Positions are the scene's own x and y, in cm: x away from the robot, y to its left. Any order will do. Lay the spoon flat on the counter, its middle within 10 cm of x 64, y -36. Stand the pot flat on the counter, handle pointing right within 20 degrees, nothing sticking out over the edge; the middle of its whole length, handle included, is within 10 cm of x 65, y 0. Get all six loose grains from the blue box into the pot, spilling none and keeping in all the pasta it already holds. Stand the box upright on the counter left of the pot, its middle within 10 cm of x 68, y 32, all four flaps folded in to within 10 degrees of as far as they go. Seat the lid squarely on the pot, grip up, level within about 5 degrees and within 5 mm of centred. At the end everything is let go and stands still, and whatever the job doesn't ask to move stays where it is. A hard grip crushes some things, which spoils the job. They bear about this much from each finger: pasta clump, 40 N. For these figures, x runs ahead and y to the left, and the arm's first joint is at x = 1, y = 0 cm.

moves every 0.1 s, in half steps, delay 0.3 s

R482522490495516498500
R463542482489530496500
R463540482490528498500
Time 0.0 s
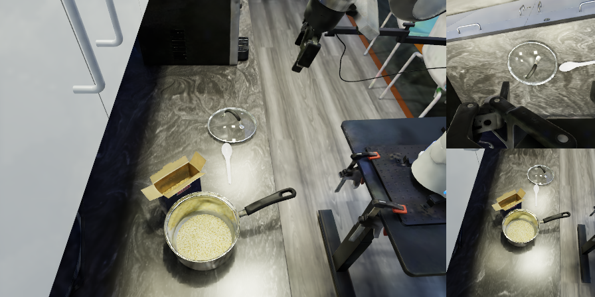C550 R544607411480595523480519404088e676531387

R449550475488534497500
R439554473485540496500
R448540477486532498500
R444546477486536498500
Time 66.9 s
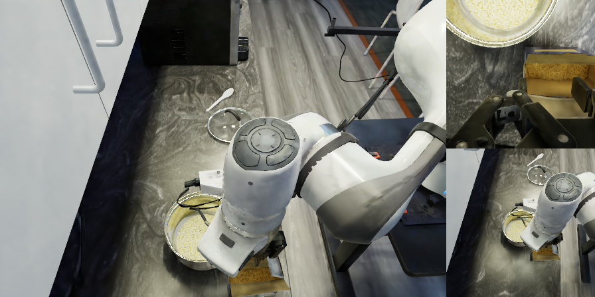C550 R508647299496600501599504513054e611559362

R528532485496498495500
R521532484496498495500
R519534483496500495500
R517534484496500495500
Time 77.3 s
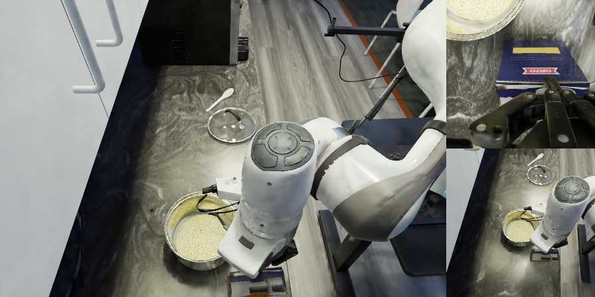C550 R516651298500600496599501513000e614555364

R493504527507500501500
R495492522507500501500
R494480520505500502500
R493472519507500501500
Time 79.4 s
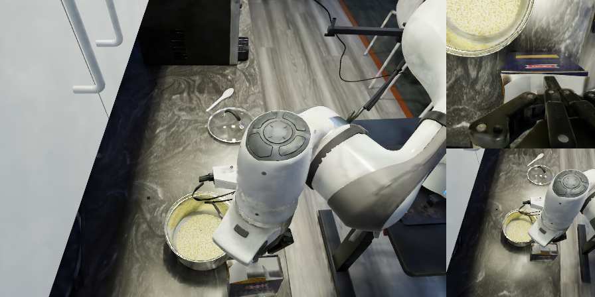C550 R514649302499600500599501512000e614555365

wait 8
R498480505496514502500
R498462514493530503500
R500446524488542503500
R506434532486550504500
R515436542485552505514
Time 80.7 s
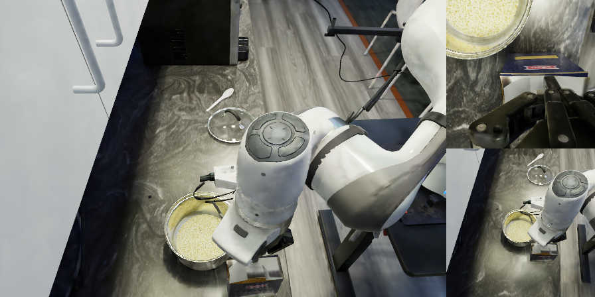C550 R514649303499600500600501508000e614554366

R521442547486552504505
R528454551486554504511
R531462554486554504500
R532474556486554504516
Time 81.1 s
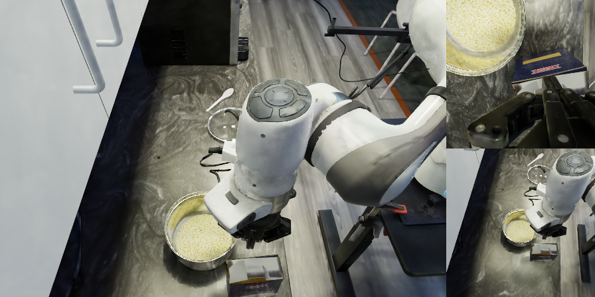C550 R512641308496600496599503484007e618551368

R534480559487554506509
R534488559487554506516
R534494559487552506509
R535500557487552506516
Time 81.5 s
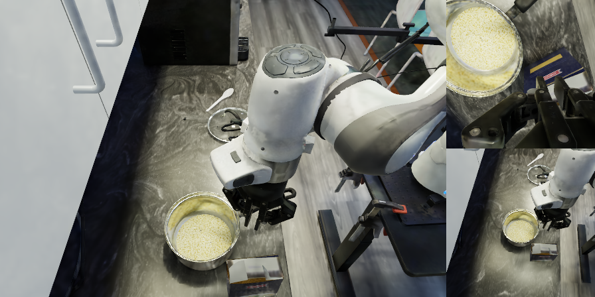C550 R513637316492599492590504458020e624545372

R534504555487554506509
R533510553488554508516
R529512550488554508509
R528518547488552508508
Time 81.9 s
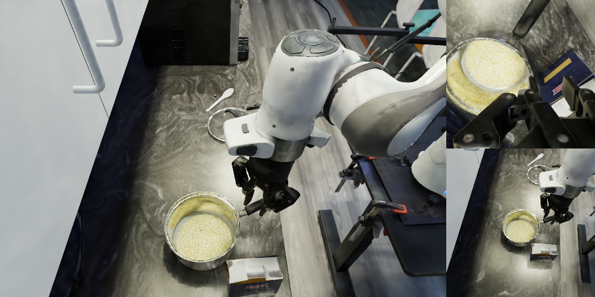C550 R515637325487599491576504435038e631540376

R525518541491548509500
R521512532493536508500
R515512524496528506500
R512508517496520506500
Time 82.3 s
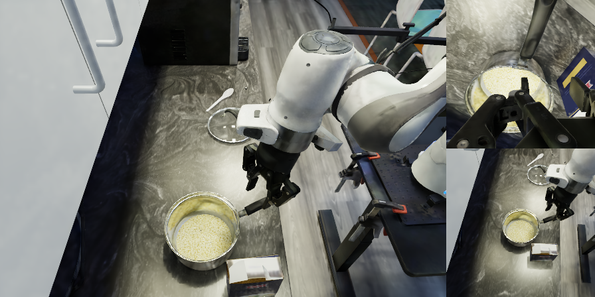C550 R518641332481598491555503416050e635538378

R508508514498516505500
R506508513497514503500
R503506512499512503500
R502506510500512504500
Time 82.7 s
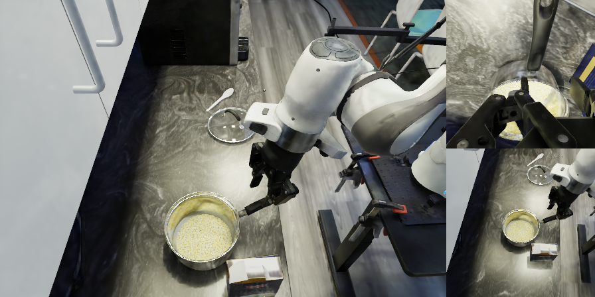C550 R519645335478597491542501409051e637537379

R500506511500510504500
R501504506500506504500
hold
R501496502
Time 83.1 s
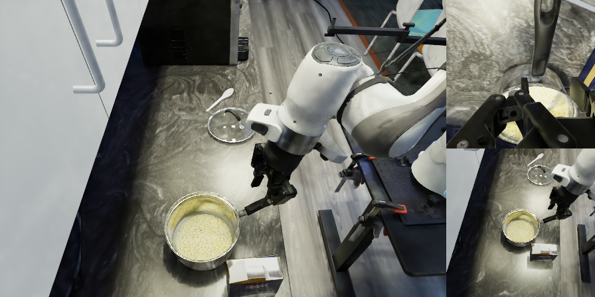C550 R520647337476597492535501406051e637537379

R500494500
R500494500
R500494500
R503494501
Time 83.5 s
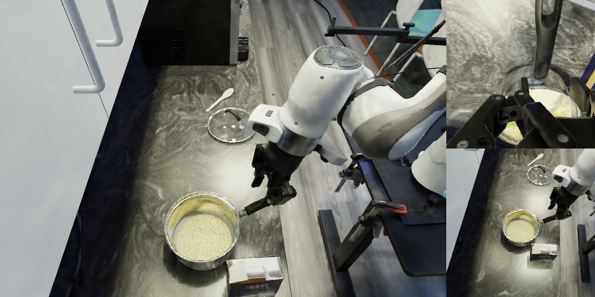C550 R520648338476597492534501406051e637537379

R503496501
R504496500
R503498501
hold
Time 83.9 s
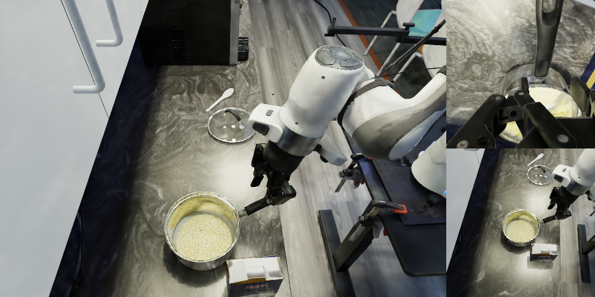C550 R519647338475597492534501406051e637537379

hold
hold
hold
R492528497
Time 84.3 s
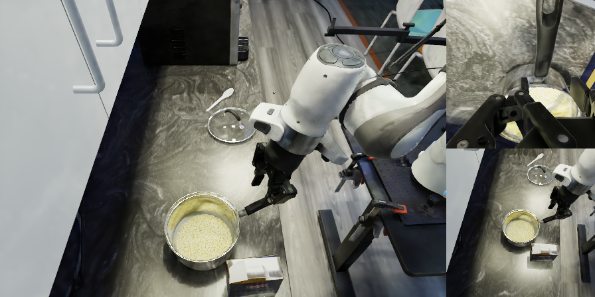C550 R520647338475596493534501406051e638537379

R484558494
R482558495
R477574493
R472582491
R472572491
R474562490
